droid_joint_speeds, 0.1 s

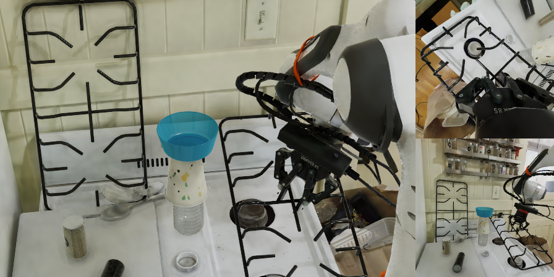R joints -1 9 -14 -130 31 127 14, 503 -56 136, -1 39 -92, 78 58 24, 35. Camera -376 403 1006, 77 -25 -59, -31 -95 0

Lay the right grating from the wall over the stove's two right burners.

[0.00, 0.49, 0.06, 0.35, 0.04, -0.30, 0.16, 1.00]
